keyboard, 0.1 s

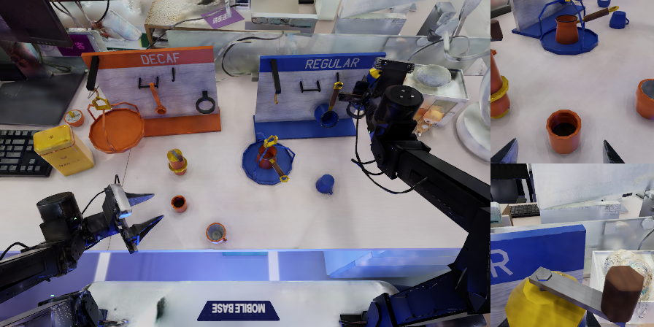R 313 497 500, 16 18 97, 99 -1 -16, 36. L -199 643 236, 83 26 49, 51 -1 -86, 57. Camera 716, 2 88 48, 100 -2 0

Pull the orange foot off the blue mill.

R> f1 w1 x14
